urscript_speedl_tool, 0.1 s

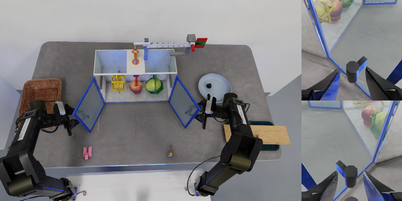R 239 864 349, -83 51 23, 27 0 96, 37. L -281 863 315, 77 51 37, 44 -1 -90, 35. Camera 1002, 4 91 42, 100 -5 0

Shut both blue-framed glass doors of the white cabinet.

speedl(in_tool([0.000, 0.000, 0.000, 0.00, 0.00, 0.00]), a=5) # right
rq_move(163) # right
speedl(in_tool([-0.006, -0.001, 0.003, -0.07, 0.06, 0.01]), a=5) # left
rq_move(169) # left
